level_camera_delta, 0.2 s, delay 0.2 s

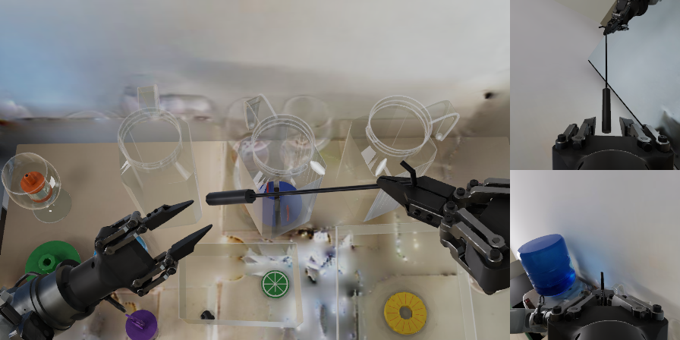R 106 454 186, -76 37 53, 63 21 75, 4. L -70 667 230, 83 -41 38, 56 58 -59, 37. Camera 962, 0 92 40, 100 0 0

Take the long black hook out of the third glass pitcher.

R500500500500500500496 L535477512502501500465
